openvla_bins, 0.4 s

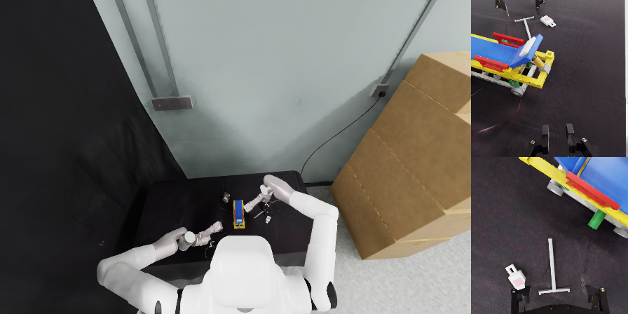R 161 343 1197, -11 70 71, -55 -64 54, 67. L -65 476 1096, 72 20 66, 39 67 -63, 24. Camera 1181, -3 -67 -74

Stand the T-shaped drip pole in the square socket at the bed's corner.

136 127 132 136 138 103 239 128 128 128 128 128 128 85
